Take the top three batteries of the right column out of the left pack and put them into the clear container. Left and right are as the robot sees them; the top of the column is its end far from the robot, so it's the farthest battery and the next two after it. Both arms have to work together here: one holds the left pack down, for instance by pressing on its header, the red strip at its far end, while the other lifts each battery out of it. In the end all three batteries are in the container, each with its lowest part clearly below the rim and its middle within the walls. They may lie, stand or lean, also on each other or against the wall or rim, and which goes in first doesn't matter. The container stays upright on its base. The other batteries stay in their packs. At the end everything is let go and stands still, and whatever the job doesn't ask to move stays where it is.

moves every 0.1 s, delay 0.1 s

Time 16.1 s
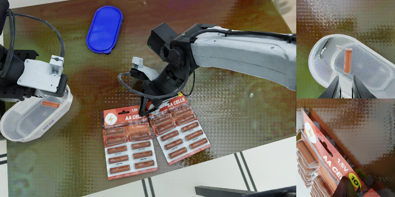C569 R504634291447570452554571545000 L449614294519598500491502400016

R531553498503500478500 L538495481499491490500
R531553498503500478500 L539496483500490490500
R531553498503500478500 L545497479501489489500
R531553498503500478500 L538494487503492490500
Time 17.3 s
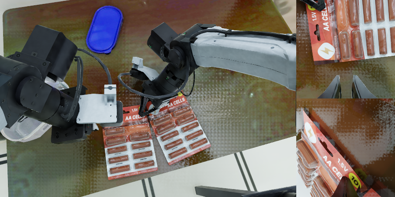C569 R504634291447570452554571545000 L481617275536593500511496401016

R531553498503500478500 L534500500504491489500
R531553498503500478500 L531502504505493491500
R531553498503500478500 L529507501504494492500
R531553498503500478500 L527506500504496493500
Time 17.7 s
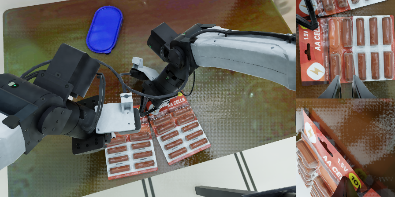C569 R504634291447570452554571545000 L489619273541591503516496401016

R531553498503500478500 L521507503504496494500
R531553498503500478500 L517507506504497495500
R531553497503500478500 L514508505503497496500
R531553497503500478500 L512508505502498497500
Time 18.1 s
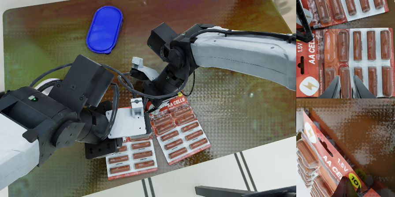C569 R504634291447570452554571545000 L494621272543590505518497402016

R531553498503500478500 L511508504502498497500
R531553498503500478500 L511508504503499497500
R531553498503500478500 L511509503503499497500
R531553498503500478500 L509507502503499498500
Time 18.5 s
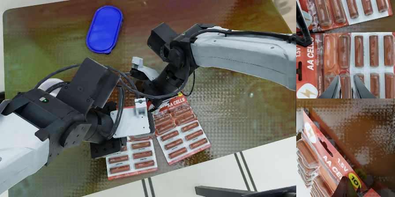C569 R504634291447570452554571545000 L496624273544590505519496402016

R531553498503500478500 L507504503503499498500
R531553498503500478500 L506502503503499498500
R531553497503500478500 L505501503503499498500
R531553498503500478500 L505501502502499498500
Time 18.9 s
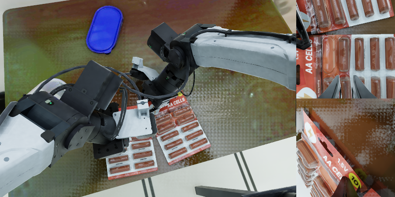C569 R504634291447570452554571545000 L497625273544590506520497402016

R531553498503500478500 L505501502502500498500
R531553497503500478500 L505501502502500498500
R531553498503500478500 L505501502502500498500
R531553498503500478500 L505501502503500498500
R531553498503500478500 L505500502503500498500
R531553498503500478500 L504501501502500498500
R531553498503500478500 L503501501
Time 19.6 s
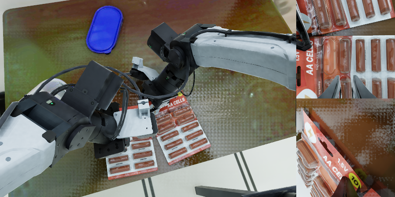C569 R504634291447570452554571545000 L498625273544589506519497402016

R531553498503500478500 L503501501
R531553498503500478500 L503501501
R531553498503500478500 L503501501
R531553498503500478500 L502501500
R531553498503500478500
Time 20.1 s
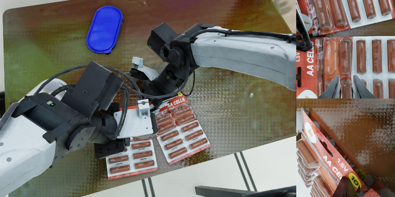C569 R504634291447570452554571545000 L498625273545589507520498402016

R531553498503500478500
R531553498503500478500 L502498500
R531553498503500478500 L501498500
R531553498503500478500
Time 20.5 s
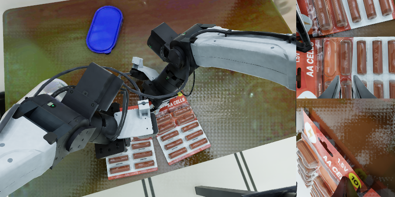C569 R504634291447570452554571545000 L498625273545589507520498402016

R531553498503500478500
R531553498503500478500
R531553498503500478500
R531553498503500478500
R531553498503500478500
R531553498503500478500 L505507500
R531553498503500478500 L510515501
R531553497503500478500 L513520501
R531553498503500478500 L512522502
R531553498503500478500 L510518504
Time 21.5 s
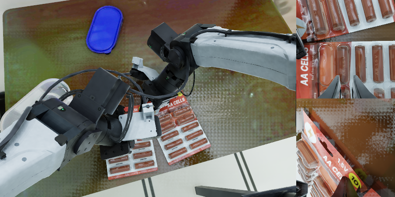C569 R504634291447570452554571545000 L501629273546589507519498402016

R531553498503500478500 L508515506
R531553498503500478500 L506514505
R531553498503500478500 L505516503
R531553498503500478500 L498520500498499504500
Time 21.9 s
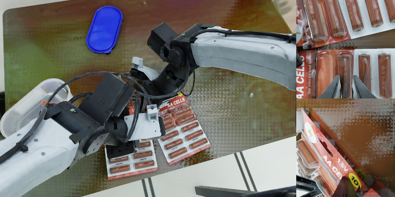C569 R504634291447570452554571545000 L503633274546588508519498402016

R531553497503500478500 L492523499496499506500
R531553498503500478500 L491522498496499506500
R531553498503500478500 L491521498496499506500
R531553498503500478500 L491521498497499506500
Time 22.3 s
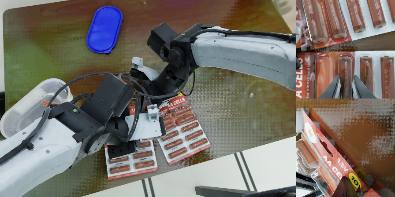C569 R504634291447570452554571545000 L504634274547588507519497402016

R531553498503500478500 L491521498497499507500
R531553497503500478500 L491521498497499507495
R531553498503500478500 L491521498497499507495
R531553498503500478500 L491521498497499507495
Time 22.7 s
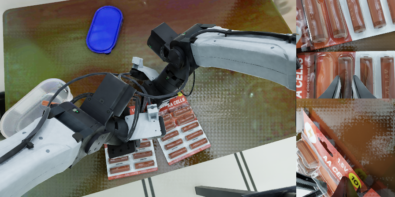C569 R504634291447570452554571545000 L504634274547588507520497402015

R531553498503500478500 L491520497497500507493
R531553498503500478500 L491520497497500507495
R531553498503500478500 L491520497497500507495
R531553498503500478500 L497511498499500504505
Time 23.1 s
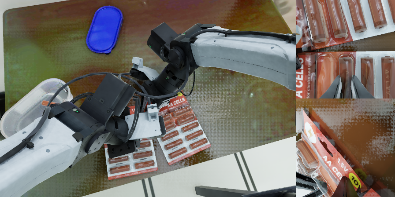C569 R504634291447570452554571545000 L504634274547588507520497402013

R531553498503500478500 L503501499501500502500
R531553498503500478500 L504490500
R531553498503500478500 L504479500501501503500
R531553497503500478500 L496462501501504506500
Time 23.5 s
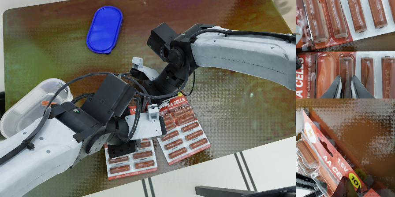C569 R504634291447570452554571545000 L504634274546589508520498402013

R531553498503500478500 L488445501500507507500
R531553498503500478500 L473448504501509508500
R531553498503500478500 L459464502500510510500
R531553498503500478500 L446484499497509512500
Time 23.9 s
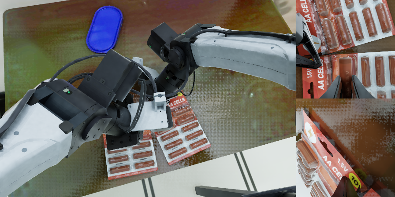C569 R504634291447570452554571545000 L503619277544590508515502401013

R531553498503500478500 L445494498496510513500
R531553498503500478500 L448493501498511511500
R531553498503500478500 L451491504500512509500
R531553498503500478500 L465493502500510507500
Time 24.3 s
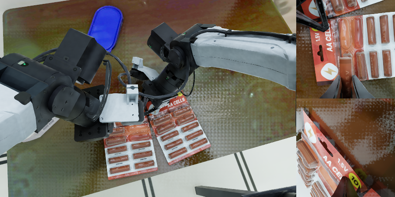C569 R504634291447570452554571545000 L487617279535594503510500400013

R531553498503500478500 L465494502500510507500
R531553498503500478500 L462495503499510507500
R531553498503500478500 L455495506499510508500
R531553498503500478500 L464496505499508507500
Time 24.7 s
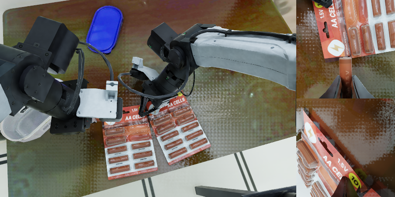C569 R504634291447570452554571545000 L476616282531595503503502400013

R531553498503500478500 L465498502498509507500
R531553498503500478500 L463499501497510508500
R531553498503500478500 L456498504497510508500
R531553497503500478500 L464499503497508507500
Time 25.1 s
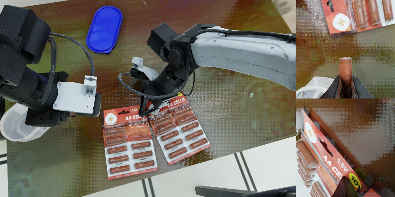C569 R504634291447570452554571545000 L464615284526597502498503400013

R531553498503500478500 L465499501497509507500
R531553498503500478500 L466499499496509507500
R531553498503500478500 L464498501496509507500
R531553498503500478500 L465498501496507506500
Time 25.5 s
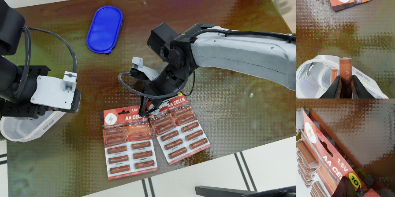C569 R504634291447570452554571545000 L454615287521598502492503400013

R531553498503500478500 L476499498496507505500
R531553498503500478500 L481499496496506504500
R531553498503500478500 L483499495495505504500
R531553498503500478500 L483499496495504503500
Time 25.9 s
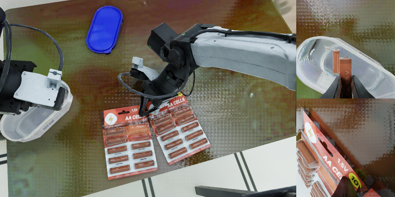C569 R504634291447570452554571545000 L446614289517599501488503401013

R531553498503500478500 L484499496495504503500
R531553498503500478500 L486499495496504503500
R531553498503500478500 L487499495496503503500
R531553498503500478500 L487499496496503503500
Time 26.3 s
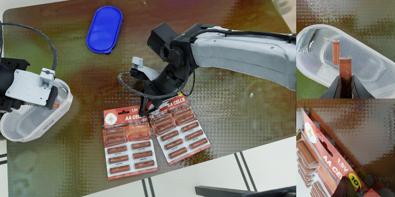C569 R504634291447570452554571545000 L443614290515599501485503401013

R531553498503500478500 L487499496496502502500
R531553498503500478500 L490499495495502502500
R531553498503500478500 L493500494495502501500
R531553498503500478500 L495500494495502501500
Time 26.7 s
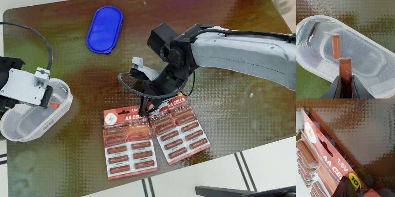C569 R504634291447570452554571545000 L440614290513599501484503401013

R531553498503500478500 L496500493495501501500
R531553498503500478500 L496499493495501501500
R531553498503500478500 L496499494496500501500
R531553498503500478500 L496499494496500501500
R531553498503500478500 L496499494496500501500
R531553498503500478500 L496499494496500501500
R531553498503500478500 L496499494496500501500
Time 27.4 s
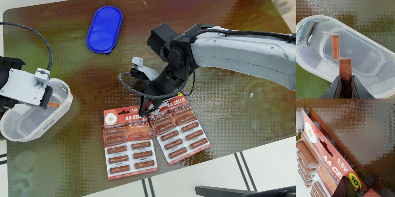C569 R504634291447570452554571545000 L440614290513599500483502401013

R531553498503500478500 L496500495496501501500
R531553498503500478500 L497500496497501501500
R531553498503500478500 L499501497
R531553498503500478500 L500500497
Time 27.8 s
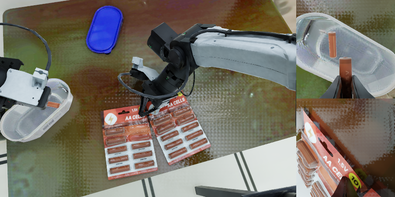C569 R504634291447570452554571545000 L439614289512599498483500401013

R531553498503500478500
R531553498503500478500
R531553498503500478500 L501511498
R531553498503500478500 L503523498
R531553498503500478500 L504534498
R531553498503500478500 L505541500
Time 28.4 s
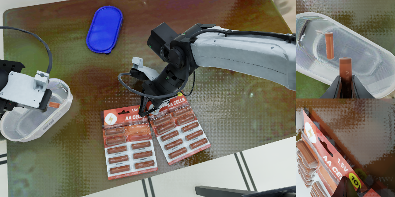C569 R504634291447570452554571545000 L439617288512599496483498401013

R531553498503500478500 L504536504
R531553498503500478500 L504530506
R531553498503500478500 L505524507503499500500
R531553498503500478500 L505522506503499500500
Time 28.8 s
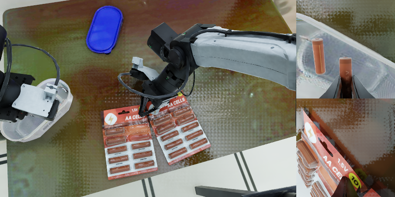C569 R504634291447570452554571545000 L439627287512599495483497401013

R531553498503500478500 L504517504
R531553498503500478500 L504512503
R531553498503500478500 L504506503501499500514
R531553498503500478500 L504505502
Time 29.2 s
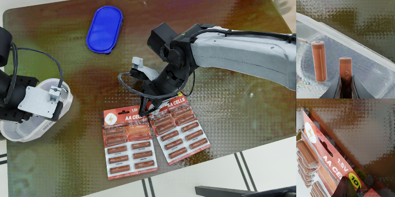C569 R504634291447570452554571545000 L440630288512599496484498401015

R531553498503500478500 L502492500
R531553498503500478500 L500479501500500500490
R531553498503500478500 L501458500500497496495
R531553498503500478500 L502442498501494493494
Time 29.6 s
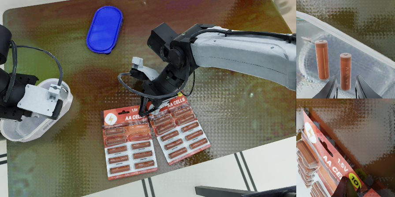C569 R504634291447570452554571545000 L440628289512599496484498401021

R531553498503500478500 L518450488500492490500
R531553498503500478500 L533463478499490489500
R531553498503500478500 L542479473497490488500
R531553498503500478500 L548490473497490488500
